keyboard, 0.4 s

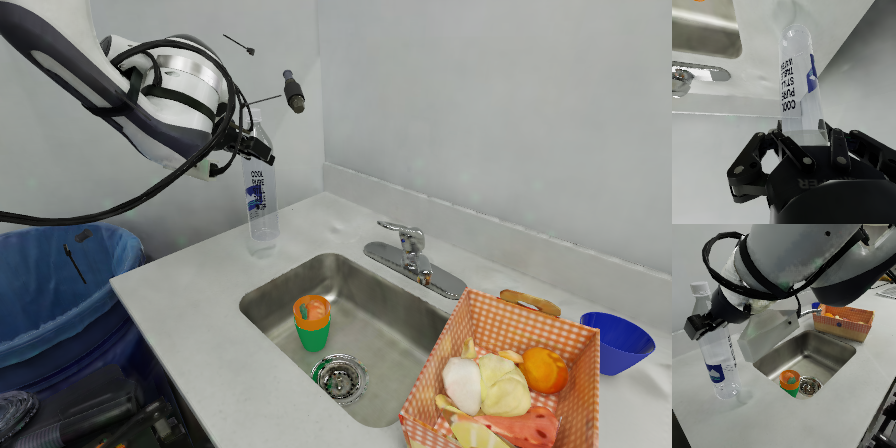R -175 247 750, 44 64 63, -82 0 57, 66. Camera 614, -1 49 87, 100 3 0

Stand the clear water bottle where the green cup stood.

> a37 f14 s2 q5 x40
